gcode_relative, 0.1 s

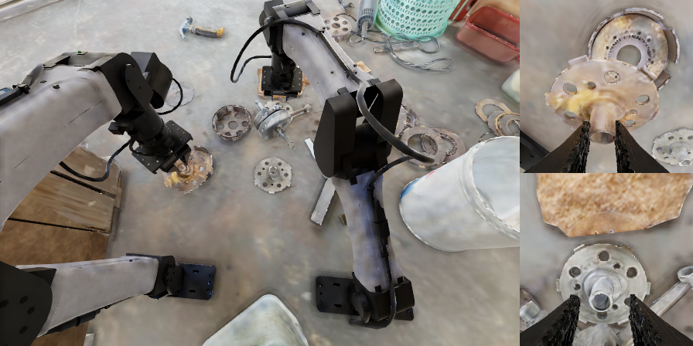R 501 -9 65, 20 3 -98, 1 -100 -3, 42. L 245 213 115, -3 -1 -100, 82 -57 -2, 23. Camera 57 -4 554, 38 6 -92, 8 -100 -3

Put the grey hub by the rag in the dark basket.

T1 G91 G1 X-0.5 Y0.0 Z-2.5 A0.0 B0.5 C-0.1 S42.4
T2 G91 G1 X4.2 Y1.2 Z-1.2 A0.6 B-0.5 C0.0 S0.0
